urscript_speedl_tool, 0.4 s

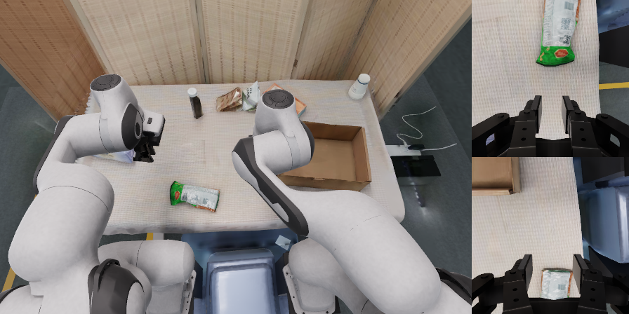R 86 806 391, -2 100 -3, -10 -3 -99, 40. L -279 812 439, 5 100 -4, -8 -3 -100, 21. Camera 1108, 0 88 47, 100 0 0

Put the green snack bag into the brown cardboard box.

speedl(in_tool([-0.107, 0.036, 0.089, -0.05, -0.05, 0.13]), a=5) # right
rq_move(135) # right
speedl(in_tool([-0.015, 0.000, 0.080, -0.04, 0.00, 0.08]), a=5) # left
rq_move(191) # left
